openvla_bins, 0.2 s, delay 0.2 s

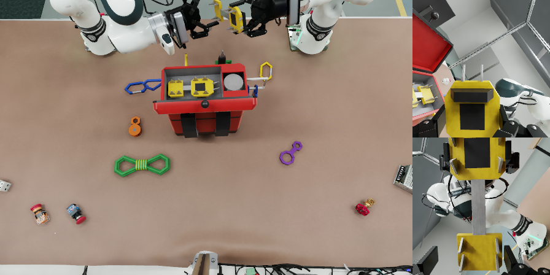R 32 -430 810, 92 -37 11, 21 72 66, 89. L 82 -349 722, -92 36 -12, -20 -73 -65, 71. Camera 1039, -2 -33 -94

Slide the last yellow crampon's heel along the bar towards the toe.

127 128 128 128 128 128 255 128 128 128 128 128 128 87
